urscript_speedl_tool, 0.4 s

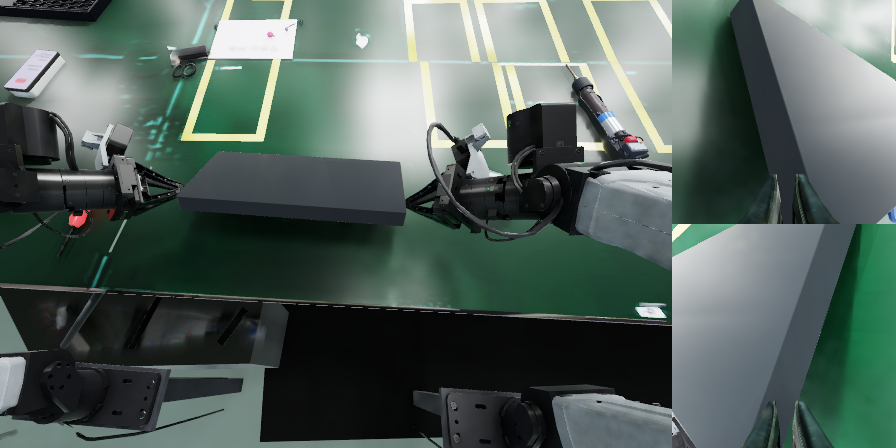R 111 438 249, -69 65 32, 67 74 -5, 10. L -284 435 282, 66 63 40, 69 -73 1, 9. Camera 521, -3 90 44, 100 3 0

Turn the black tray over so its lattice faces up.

speedl(in_tool([0.004, -0.074, -0.057, 0.12, 0.24, -0.33]), a=5) # right
rq_move(230) # right
speedl(in_tool([0.012, 0.071, -0.060, -0.11, 0.24, 0.27]), a=5) # left
rq_move(230) # left
